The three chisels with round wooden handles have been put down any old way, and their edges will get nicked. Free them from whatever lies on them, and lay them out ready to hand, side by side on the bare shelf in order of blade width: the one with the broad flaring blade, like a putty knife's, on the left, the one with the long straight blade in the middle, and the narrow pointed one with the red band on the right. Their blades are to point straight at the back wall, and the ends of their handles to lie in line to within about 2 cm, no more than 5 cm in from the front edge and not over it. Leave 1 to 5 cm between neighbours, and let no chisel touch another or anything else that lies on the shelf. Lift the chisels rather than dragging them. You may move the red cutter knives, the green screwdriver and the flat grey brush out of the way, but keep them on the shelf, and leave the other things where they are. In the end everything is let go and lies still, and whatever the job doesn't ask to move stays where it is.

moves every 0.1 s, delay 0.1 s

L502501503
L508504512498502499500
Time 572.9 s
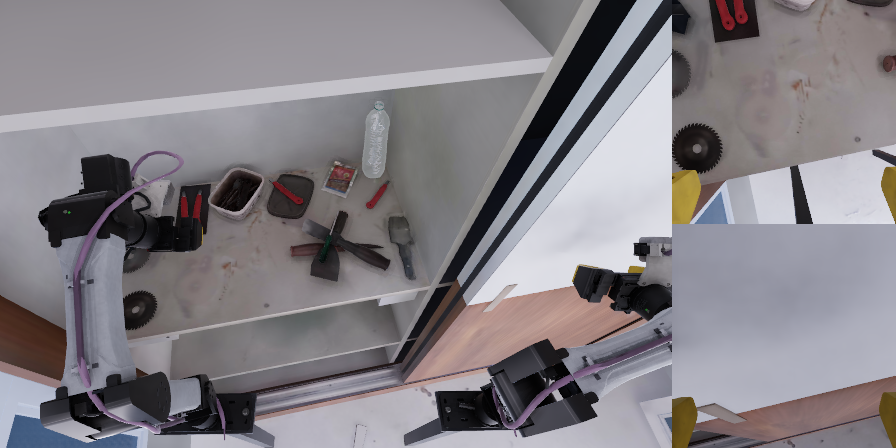C556 R630651327499554584600505499094 L421654346502590544600498500094

L517509525495503498500
L530514540493505497500
L543518550492505497500
L557524553491505497500
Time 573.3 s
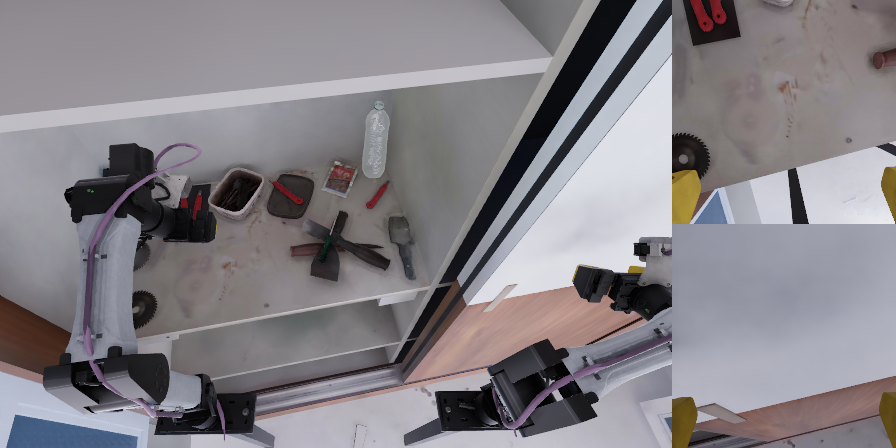C556 R630651327499554584600505499094 L428658354506593537600496493094

L570531553491504499500
L582539550490504500500
L590546542490503502500
L594550531491502503500
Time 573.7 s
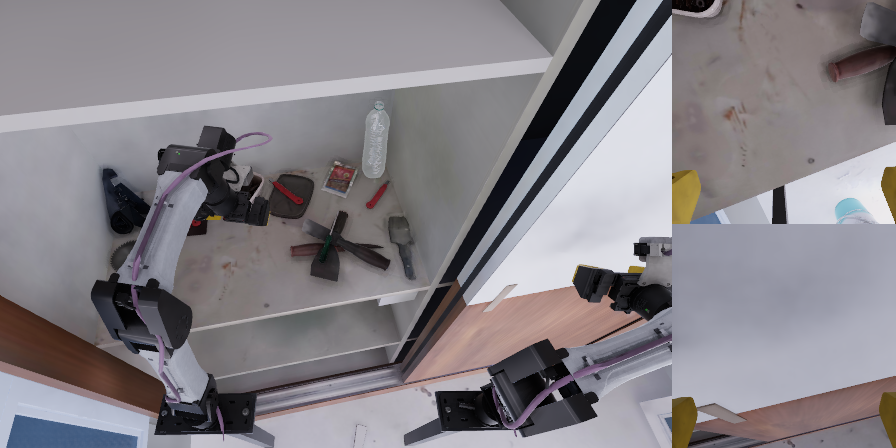C556 R630651327499554584600505499094 L454671370510597522598494481094

L593552518492501505500
L586550506494501505500
L573544499496500505500
L555536496498498505500
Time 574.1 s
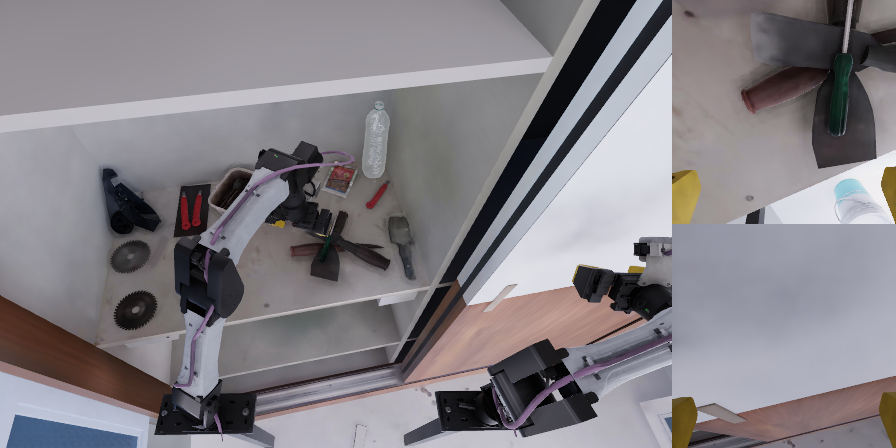C556 R630651327499554584600505499094 L486690373507599510596496473094

L533522499500497504500
L514509502501496503500
L501501505502496502500
L497498505502496501500
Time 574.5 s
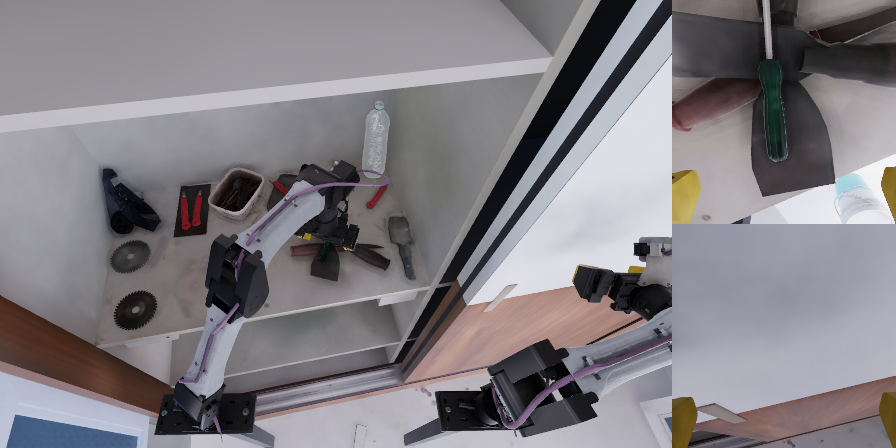C556 R630651327499554584600505499094 L499698371503600508596499471094

L497499504501497501500
L497499503
L497499503
L497499503
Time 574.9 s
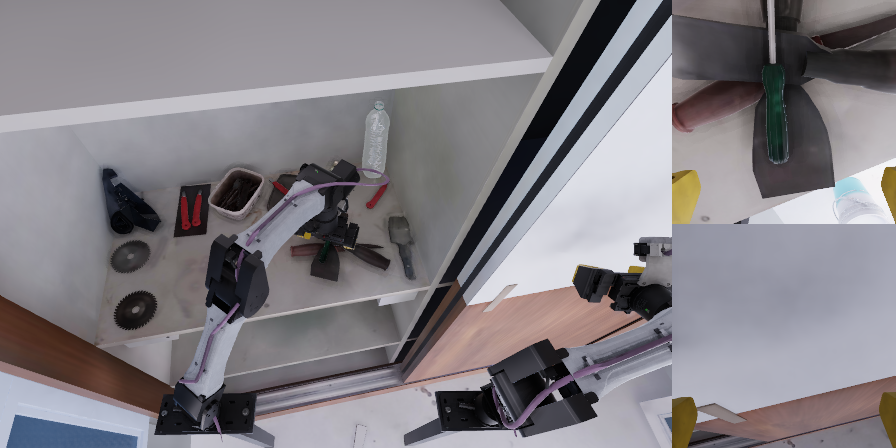C556 R630651327499554584600505499094 L499698371503600509596499473094

L497500502
L497502500
L498503499
L499503499
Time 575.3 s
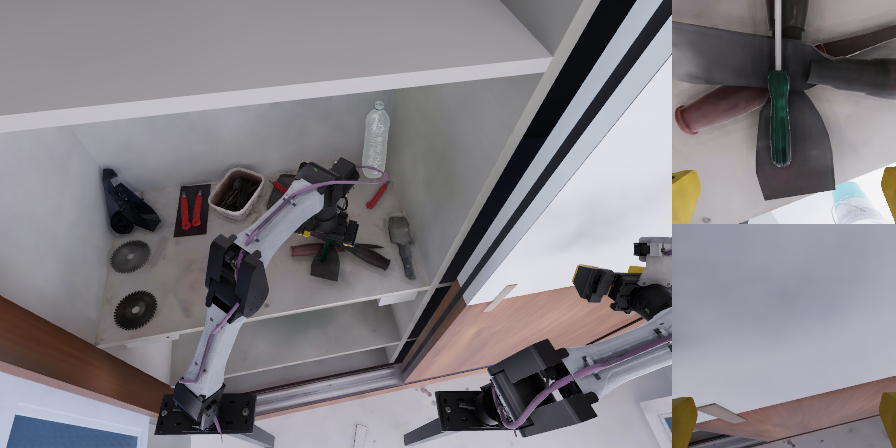C556 R630651327499554584600505499094 L499697372503599510597500474094

hold
hold
hold
hold
L500503499499500500460
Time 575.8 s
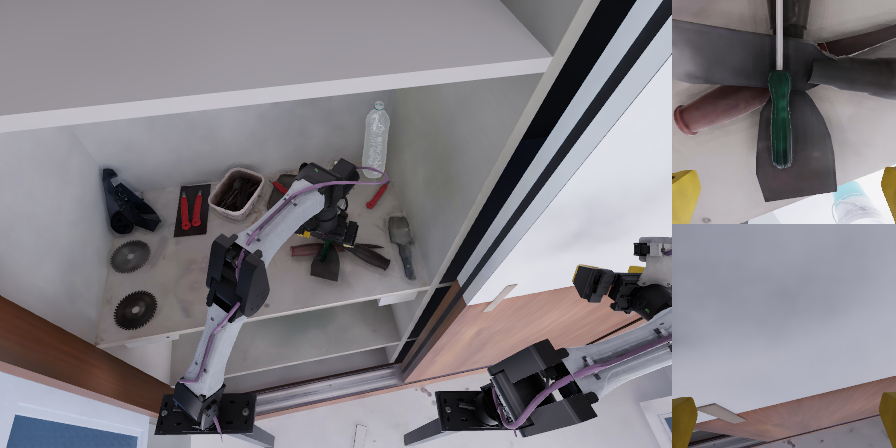C556 R630651327499554584600505499094 L499698372503599510597500474094

L499507499499500500460
L497517499498501500460
L495527498497501501480
L496523498498501500489
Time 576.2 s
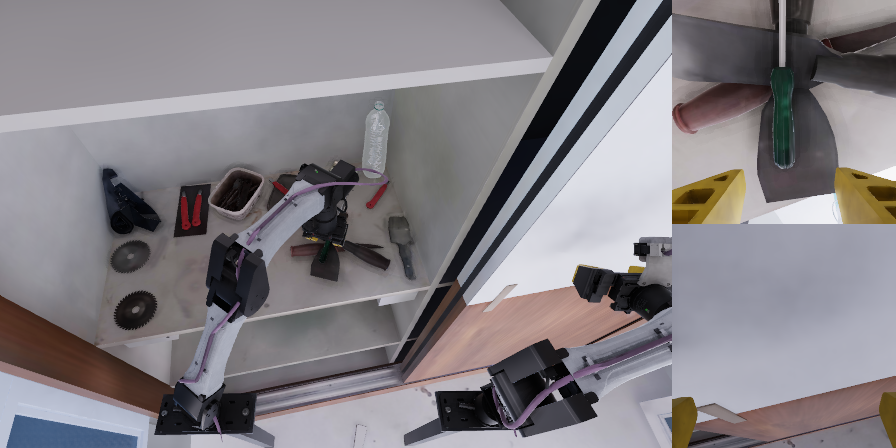C556 R630651327499554584600505499094 L497701372501600508597501474041

L500519502
L503515504502502498500
L504515503502502498500
L503514503502502498500
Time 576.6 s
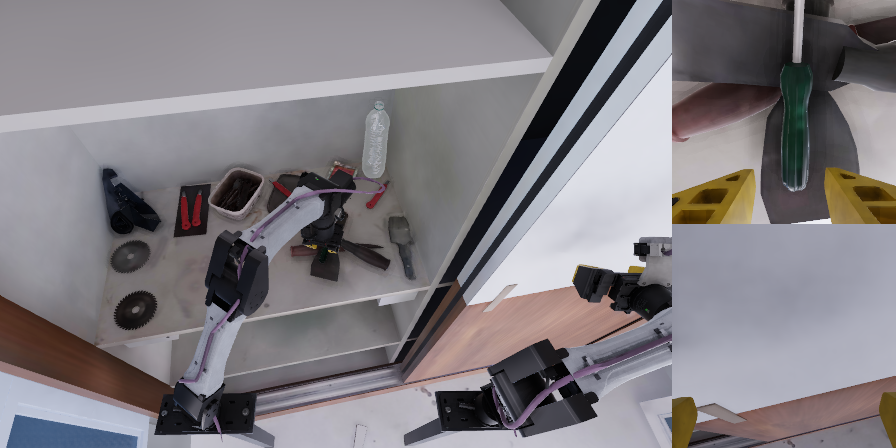C556 R630651327499554584600505499094 L496708371499600505597502475036

L503512503
L503510502
L503509502
L502510501
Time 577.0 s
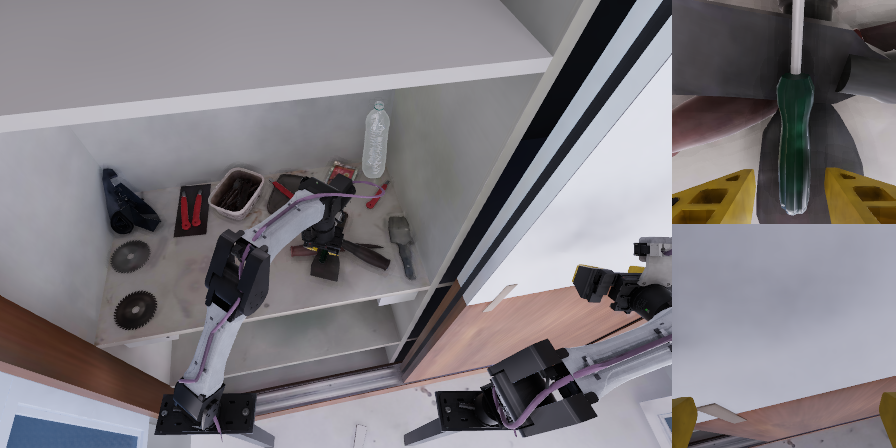C556 R630651327499554584600505499094 L496711372500600506597502475036

L502511501
L502510501
L501508500
L501506500
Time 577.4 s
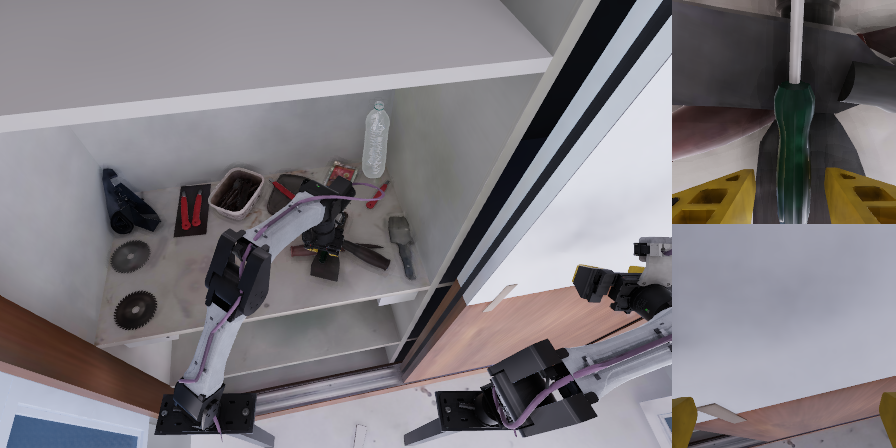C556 R630651327499554584600505499094 L497713372501600507597501475036

L500505499
L500505499
L500505499
L500503499
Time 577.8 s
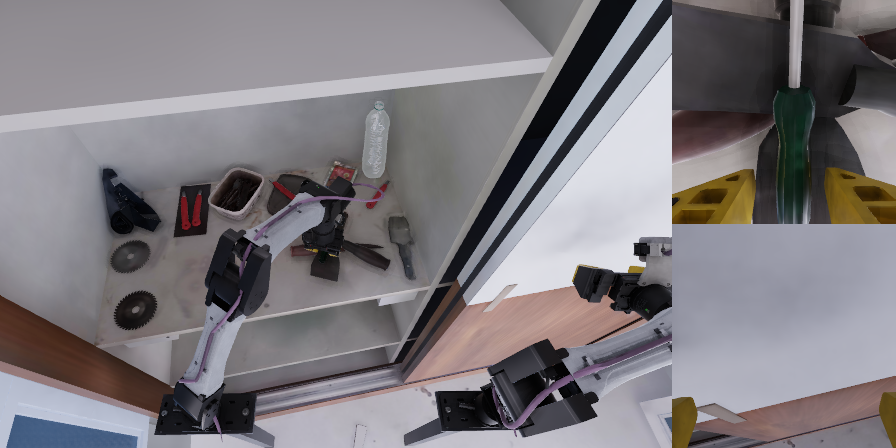C556 R630651327499554584600505499094 L497714372501600507597501474036

hold
hold
hold
hold
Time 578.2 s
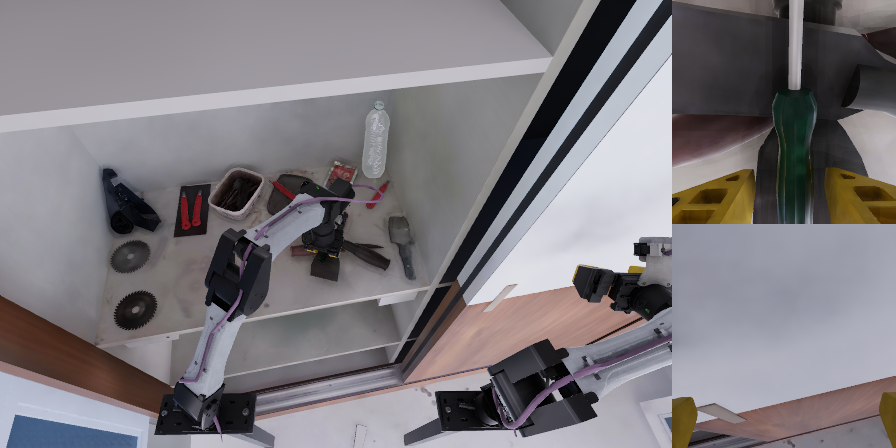C556 R630651327499554584600505499094 L497715372501600507596501473036

hold
hold
L500499499499500500495
L500499499500500500495
L500499500500500500492
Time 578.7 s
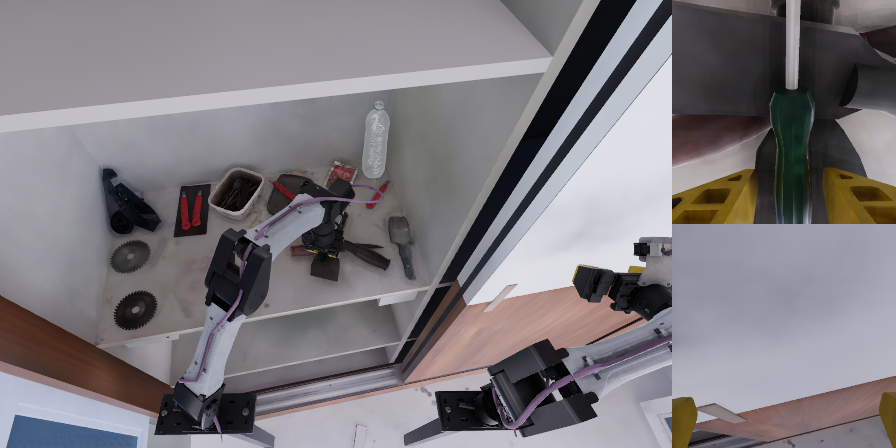C556 R630651327499554584600505499094 L497715372501600507596500473033

L500499500500500500492
L500499500500500500492
L500499500500500500492
L500499500500500500492
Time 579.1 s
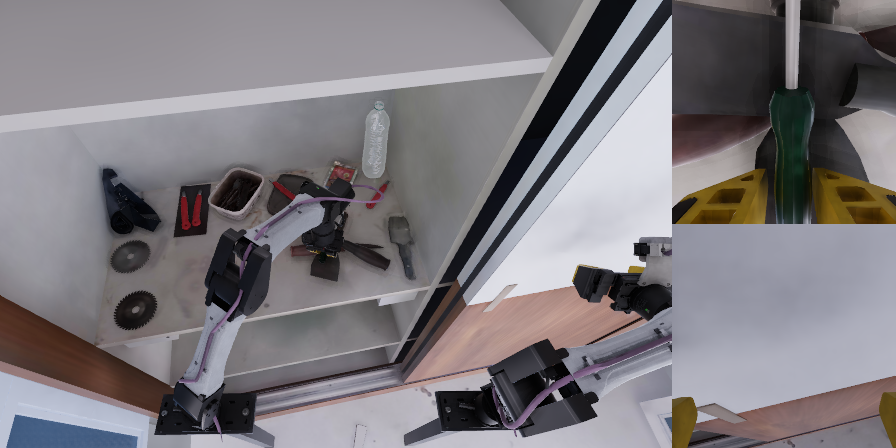C556 R630651327499554584600505499094 L497715372501600507596500473021

L500499500500500500492
L500499501500500500492
L501499501500500500495
L501499501500500500495
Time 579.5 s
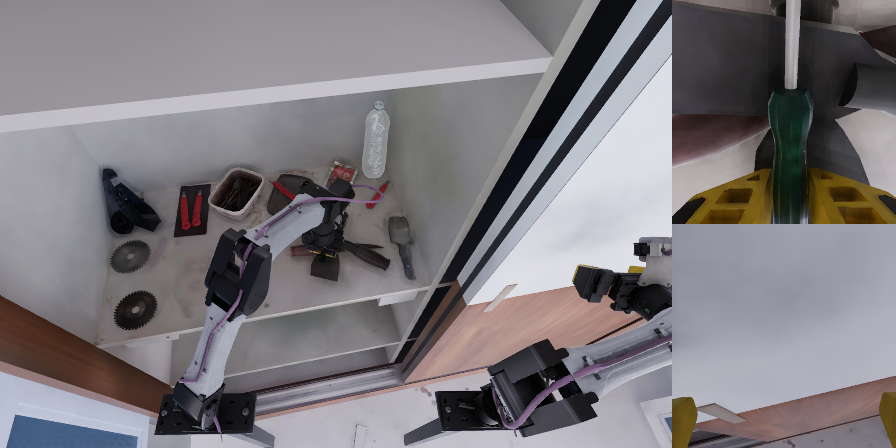C556 R630651327499554584600505499094 L497715372502600507596500473017

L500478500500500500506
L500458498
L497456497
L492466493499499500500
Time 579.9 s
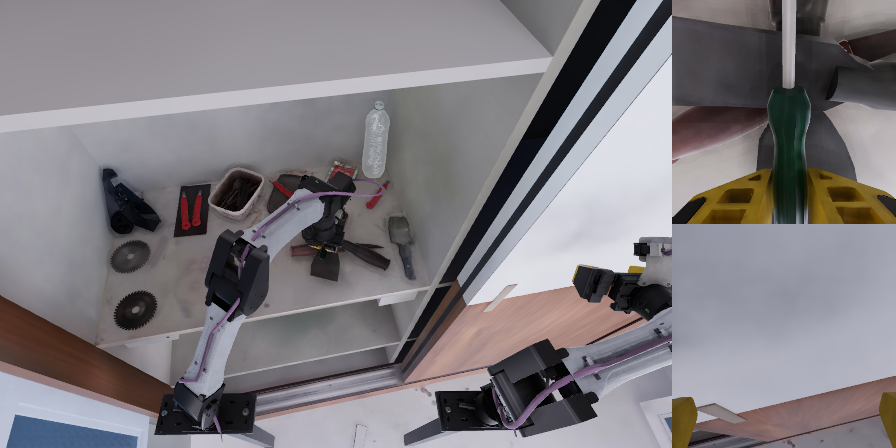C556 R630651327499554584600505499094 L498707374503600509596500473015

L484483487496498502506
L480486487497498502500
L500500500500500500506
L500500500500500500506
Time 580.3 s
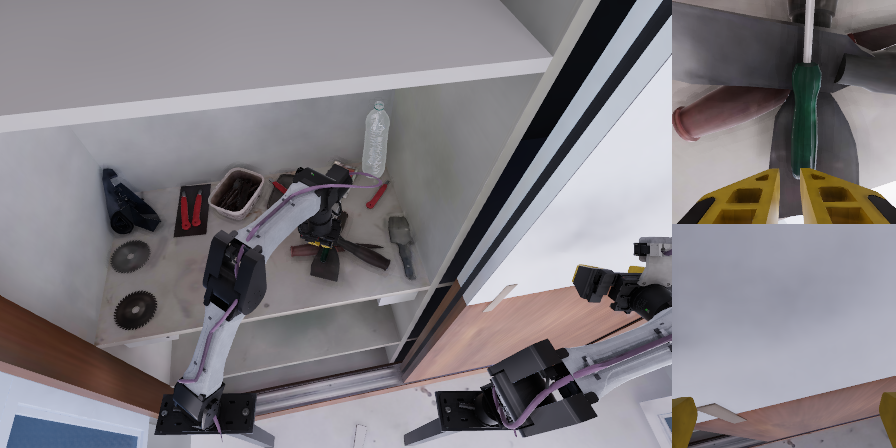C556 R630651327499554584600505499094 L494704372501600506597500475010

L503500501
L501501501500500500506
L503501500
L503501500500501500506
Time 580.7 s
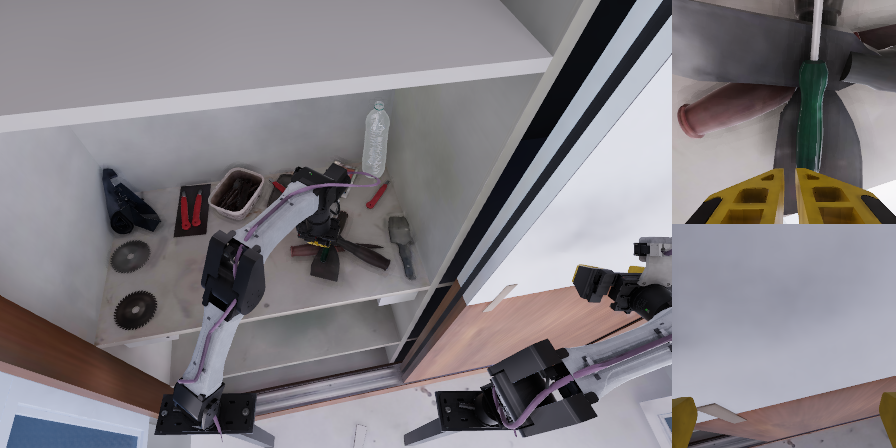C556 R630651327499554584600505499094 L494704372501600506597500475005

L503501500
L503501500500501500506
L503501500
L502502500500500500506
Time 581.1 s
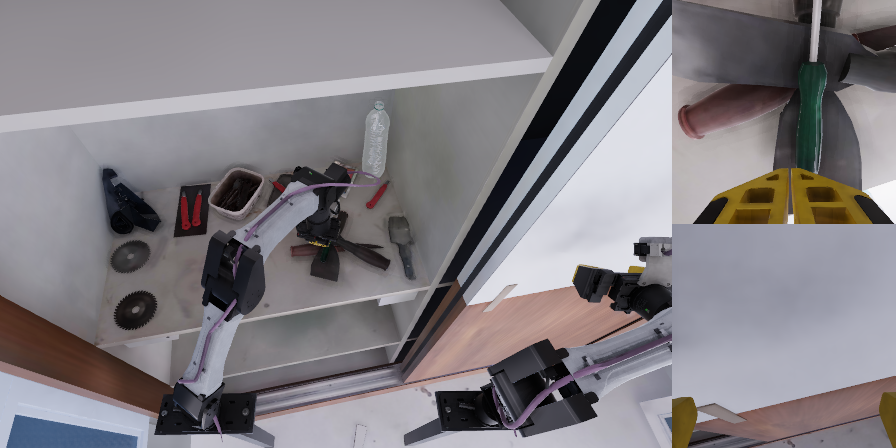C556 R630651327499554584600505499094 L494704373501600506597500475001

L501502500
L500502500
hold
hold
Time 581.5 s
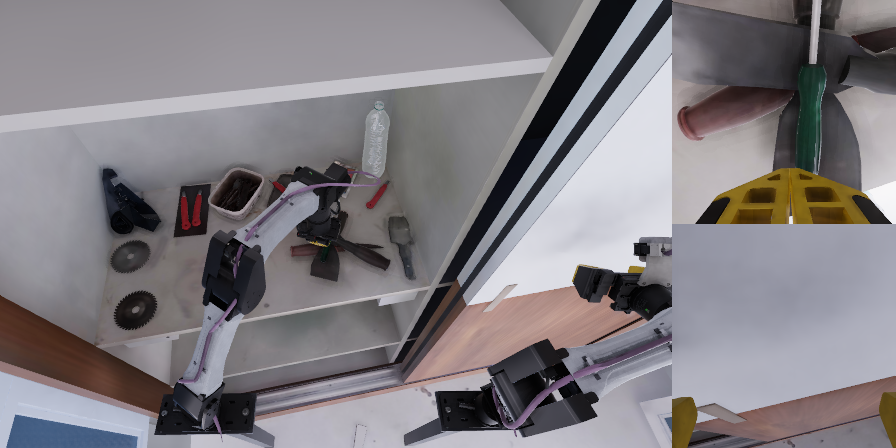C556 R630651327499554584600505499094 L494704373501600506597500475000

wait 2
L500500499500500500537
L500500499500500500537
L500500499500500500521
hold
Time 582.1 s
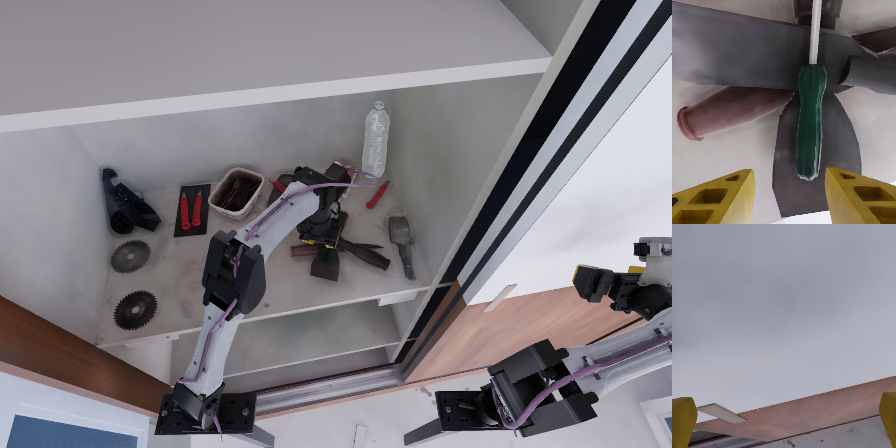C556 R630651327499554584600505499094 L494704373501600506597500475036

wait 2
L505508501501502500500
L510514502502504499500
L512516503503505499500
L511516504503504499500
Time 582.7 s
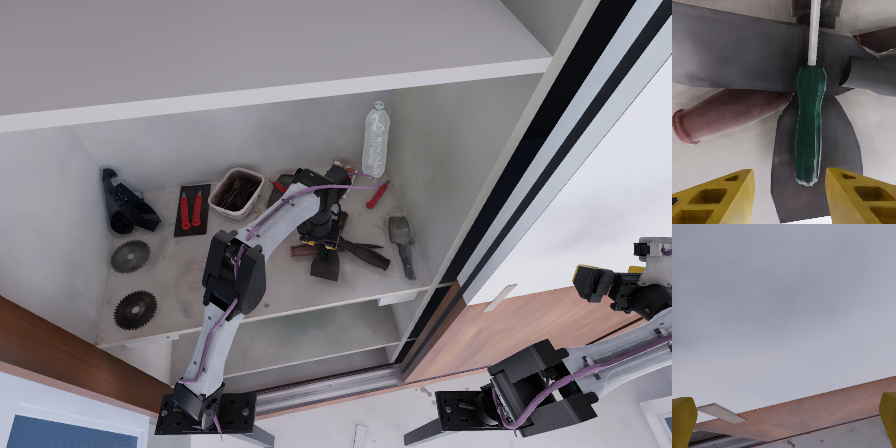C556 R630651327499554584600505499094 L495706373501600506597500474037

L509515505503503499500
L506516505502502499500
L505516504
L504513503
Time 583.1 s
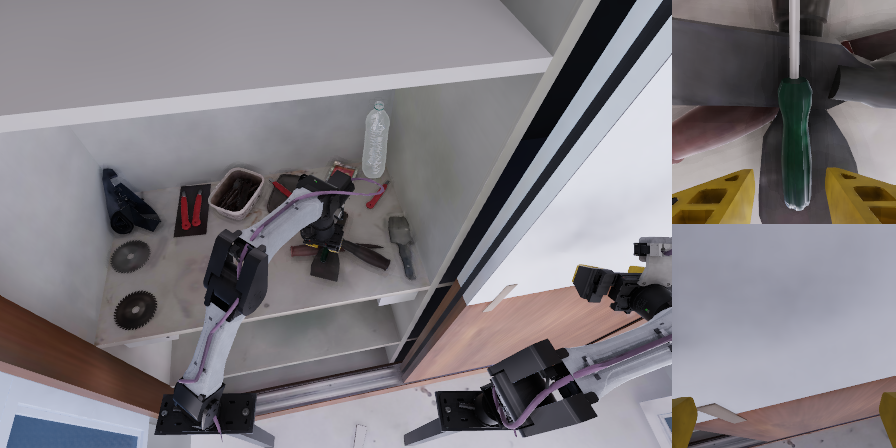C556 R630651327499554584600505499094 L497710373503600508596500472037

L504512503
L504512502
L503513502
L503512501
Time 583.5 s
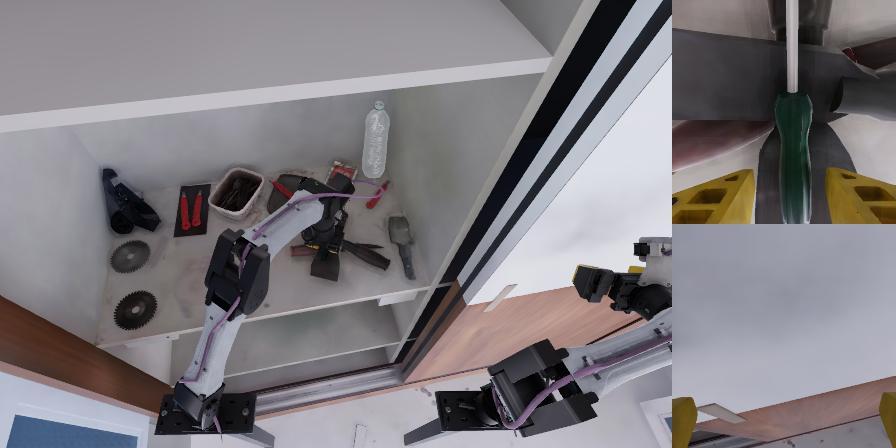C556 R630651327499554584600505499094 L497712374503600509596500472037

L502510501
L502507501
L502505500
L502505500
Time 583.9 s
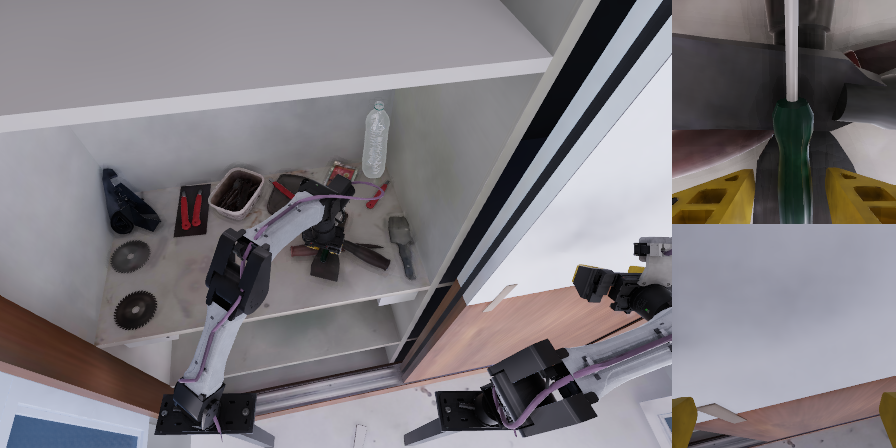C556 R630651327499554584600505499094 L498714374503600509596499472037

L501505499
L501505499
L501504499
L501502500
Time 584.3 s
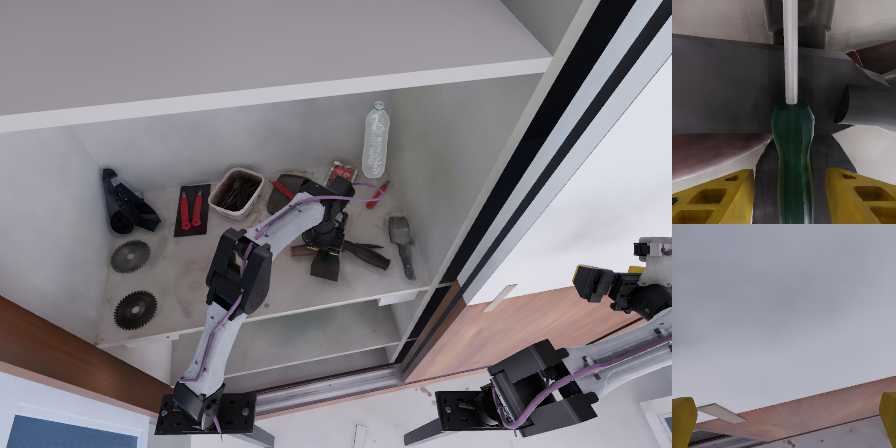C556 R630651327499554584600505499094 L498715374503600508596500471037

hold
hold
hold
L500499500500500500494
L500499500500500500494
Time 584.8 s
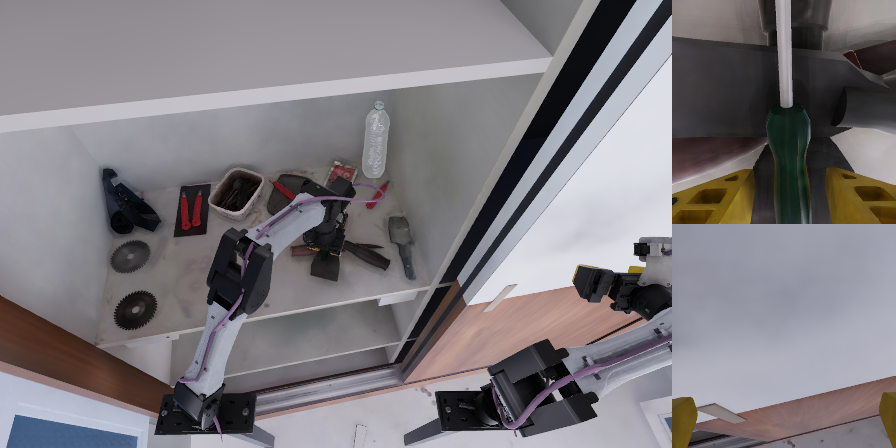C556 R630651327499554584600505499094 L498715374503600508596500471036

L500499500500500500488
L500499500500500500488
L500499500500500500488
L500499500500500500488
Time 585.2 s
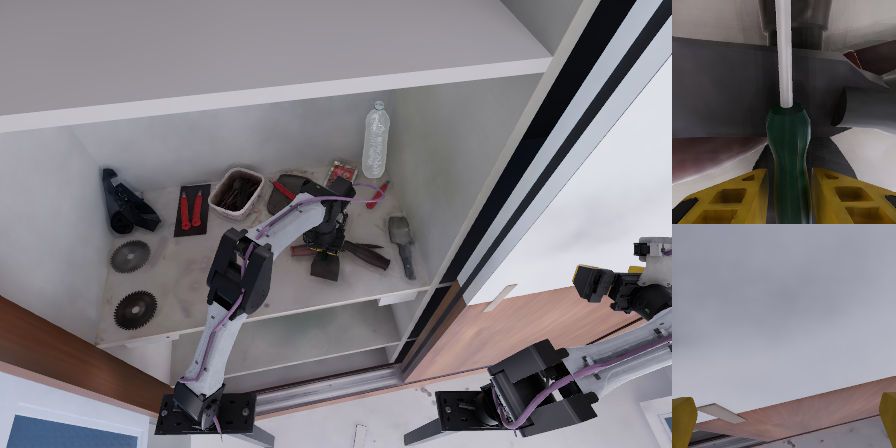C556 R630651327499554584600505499094 L498715374503600508596500471020

L500499500500500500490
L500499500500500500492
L500499500500500500495
L500499500500500500495
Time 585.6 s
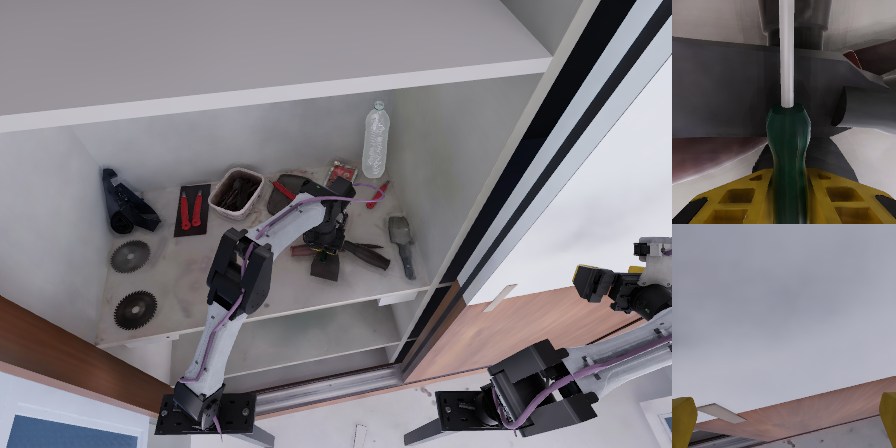C556 R630651327499554584600505499094 L498715374503600508596500471016

L500499500500500500504
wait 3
L500478499
L499457498
L497454497
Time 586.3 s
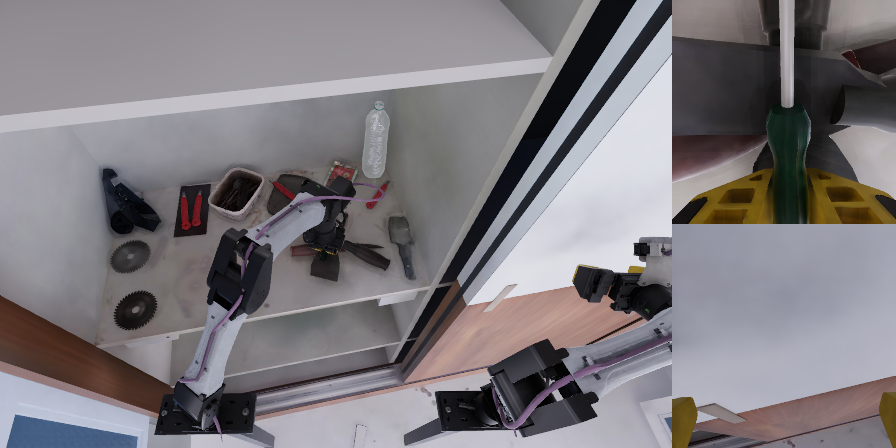C556 R630651327499554584600505499094 L498713374503600508596500471016

L493462494
L484480488498499502500
L479483487498498502500
L469485489500496500500
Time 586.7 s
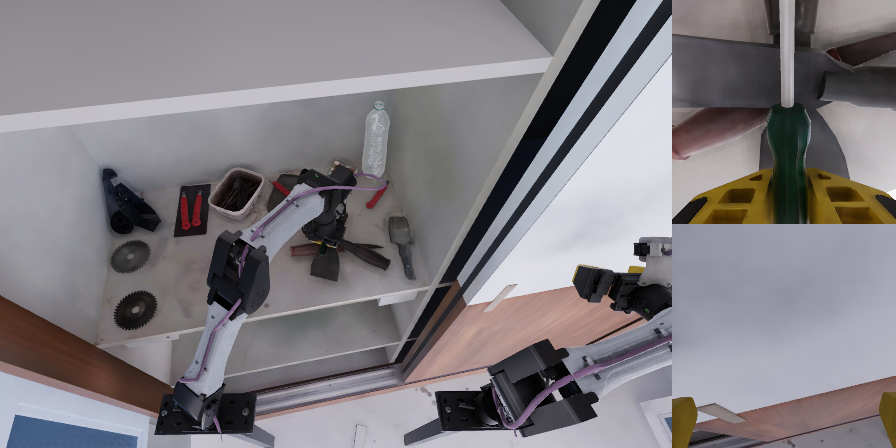C556 R630651327499554584600505499094 L498706374502600508596500471016

L459485489501495499500
L456485493503494498500
L457485498504494497500
L460488499505494497500
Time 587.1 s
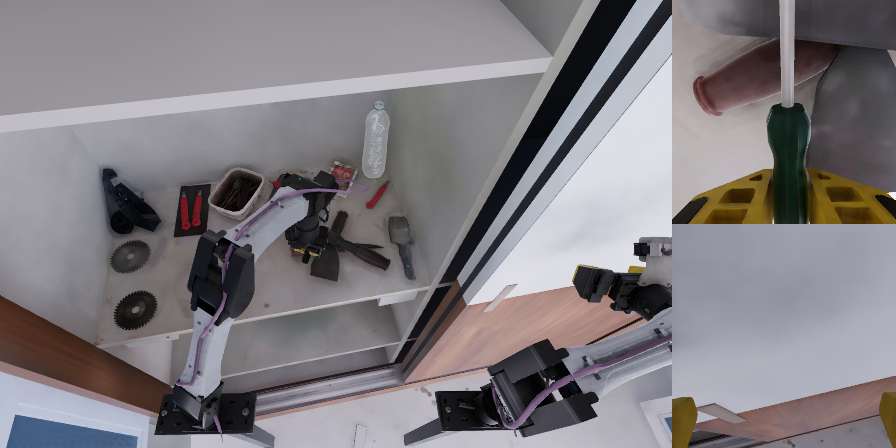C556 R630651327499554584600505499094 L485707368498600502597502475016

L462491497505495497500
L460492496504495497500
L459491496505495497500
L460491497505495497500
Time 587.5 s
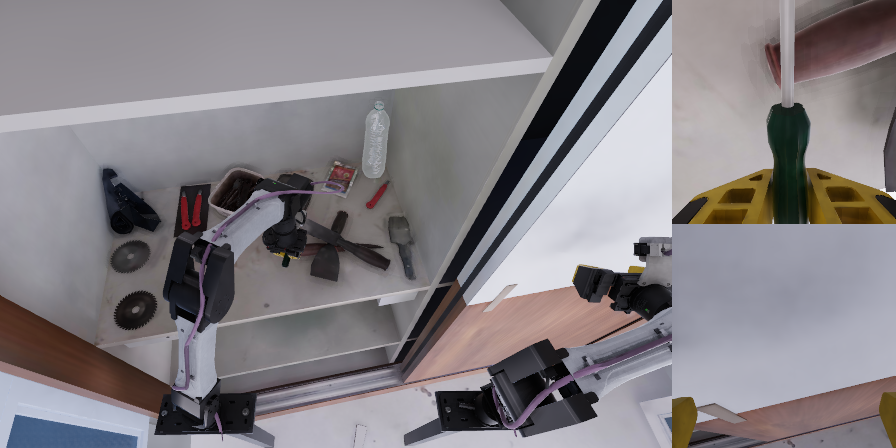C556 R630651327499554584600505499094 L472708366498600501598502481016

L460492496505495497500
L460493496505495497500
L461494495504495498500
L460495494504495498500
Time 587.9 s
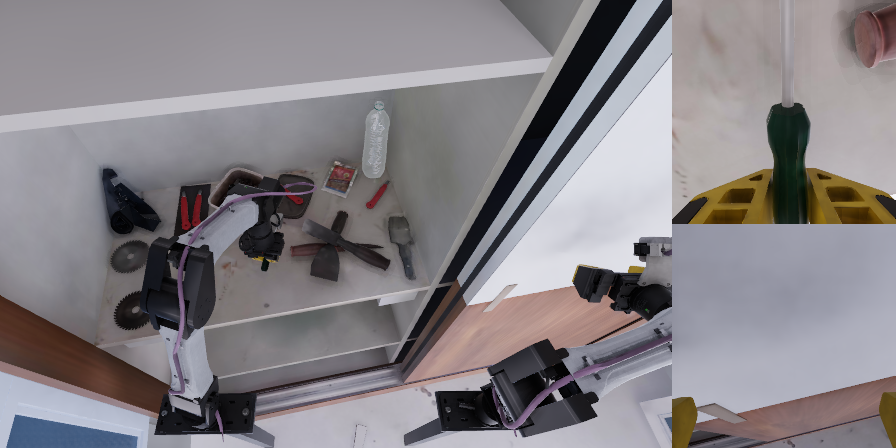C556 R630651327499554584600505499094 L458710364498600500599502488016

L459495494504495498500
L459495493504496498500
L459495493504496498500
L459495493504496499500
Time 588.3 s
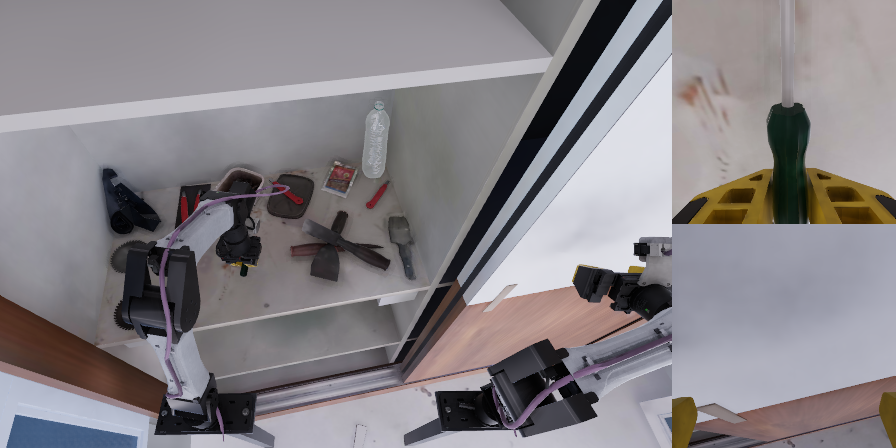C556 R630651327499554584600505499094 L444712361499600499600501495016

L461496493503496499500
L460496493503496499500
L459497492503496499500
L460497491503496499500
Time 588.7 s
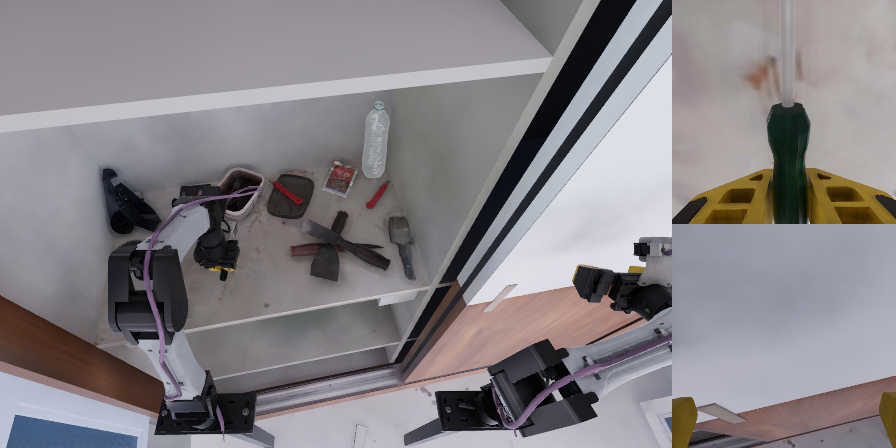C556 R630651327499554584600505499094 L431714359499600497600501501016

L459496491503496499500
L459496492504496500500
L460497492503497500500
L460498491503497500500
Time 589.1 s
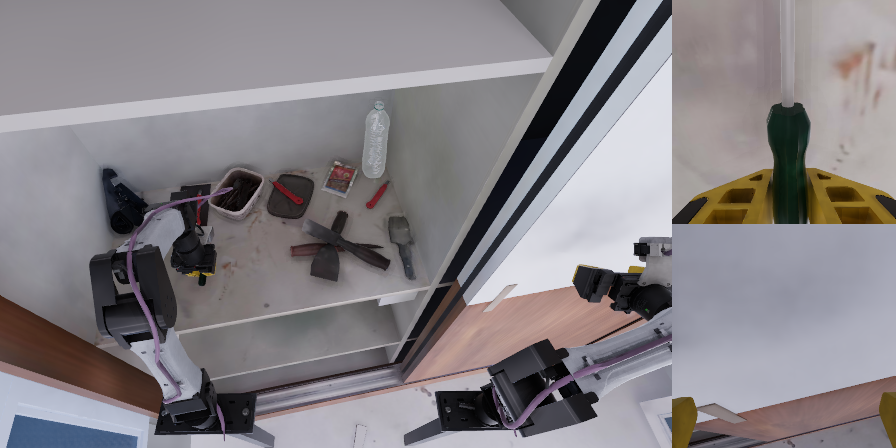C556 R630651327499554584600505499094 L417715356500600496600500508016

L459500490502497500500
L462501491502497500500
L470505493501498500500
L478509496501499500500
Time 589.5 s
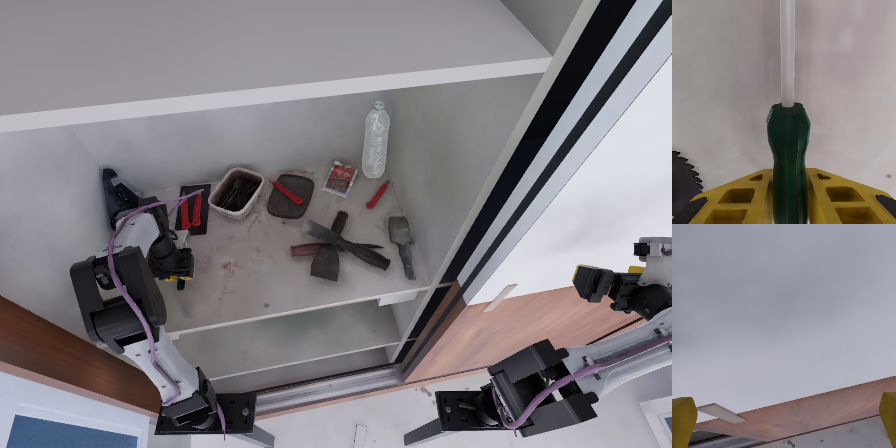C556 R630651327499554584600505499094 L404715353500600497599500513016

L486515498
L491517499
L494517499
L496513498
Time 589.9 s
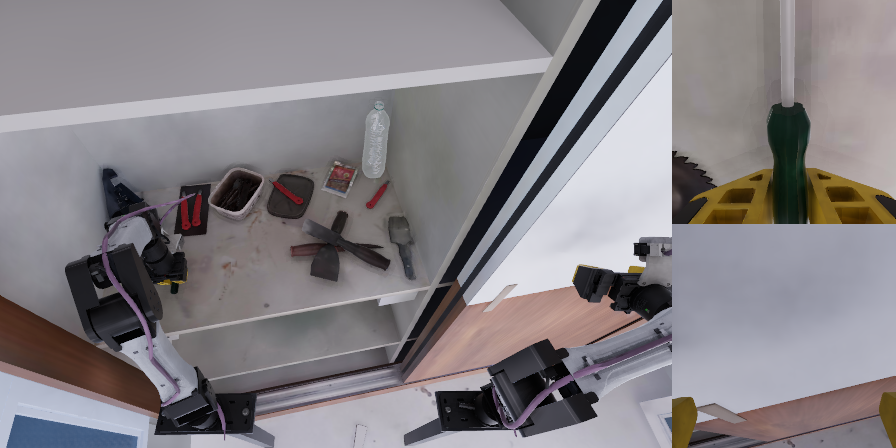C556 R630651327499554584600505499094 L400719353500600497599500513016

L495511499
L496510499
L496511498
L497510497
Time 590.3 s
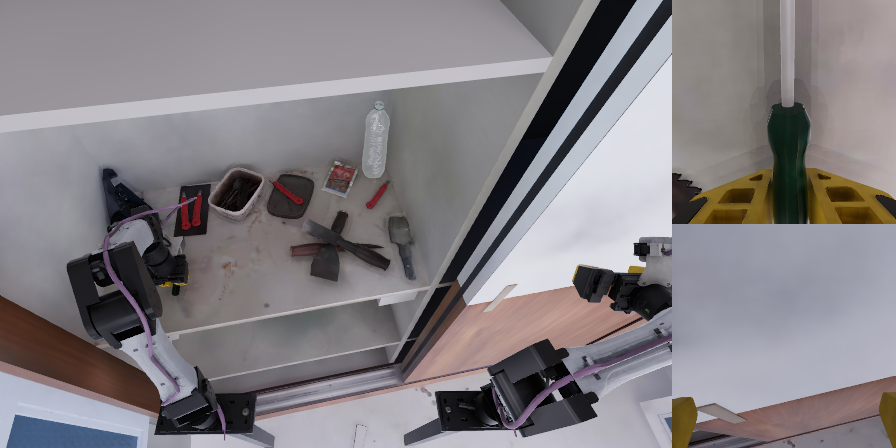C556 R630651327499554584600505499094 L399723353500600498599500512016

L498510497
L498510498
L498508498
L498506498
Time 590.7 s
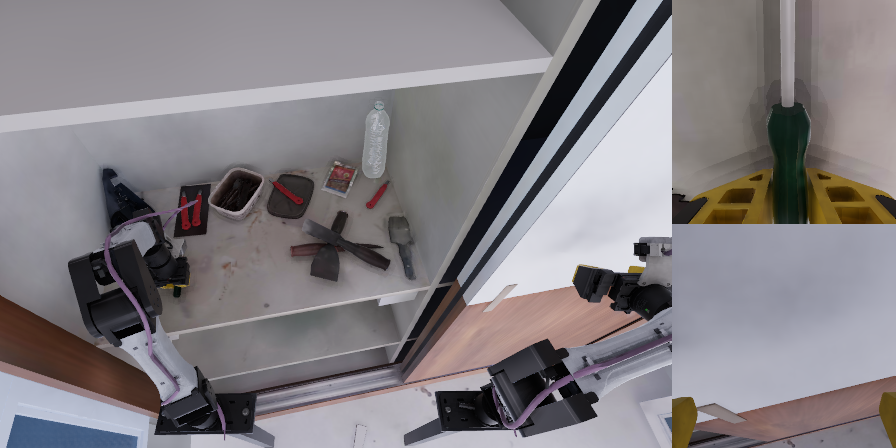C556 R630651327499554584600505499094 L399725353500600498599500512016

L498504497
L498503497
L498503496
L498502496
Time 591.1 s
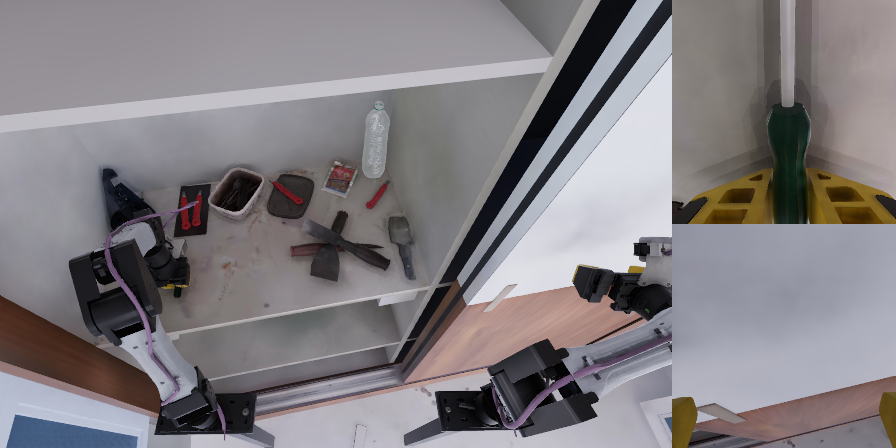C556 R630651327499554584600505499094 L399726353500600498599500512016

L499501497
L499500498
hold
hold
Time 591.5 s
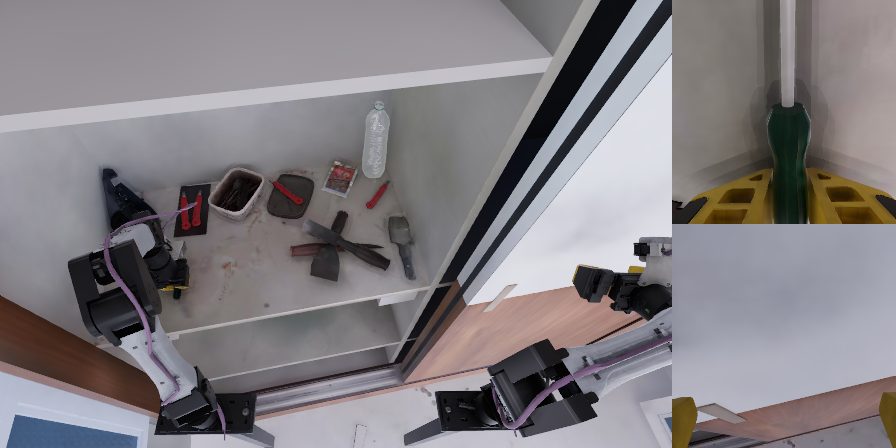C556 R630651327499554584600505499094 L399727353500600498599500513016

L500500500500499500517
L500500499500499500517
L500500499500499500512
hold
